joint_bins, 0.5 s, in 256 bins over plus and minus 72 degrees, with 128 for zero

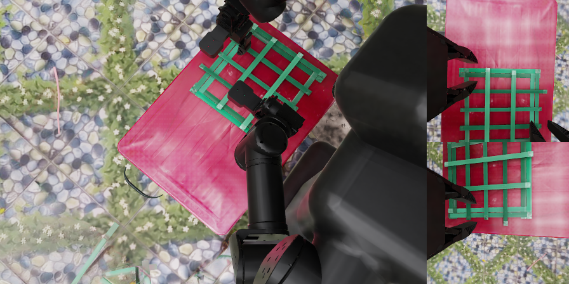R joints -64 -29 110 -66 -23 35 37, 438 -228 35, 0 0 -100, 100 -4 0, 51. L joints -8 5 -54 -84 77 37 73, 237 -61 38, 17 -1 -99, -5 -100 0, 50. Camera 141 264 1278, 14 -18 -97, -81 -59 0

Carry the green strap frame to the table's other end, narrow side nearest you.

118 115 130 108 128 135 131 201 128 138 127 108 143 128 143 199
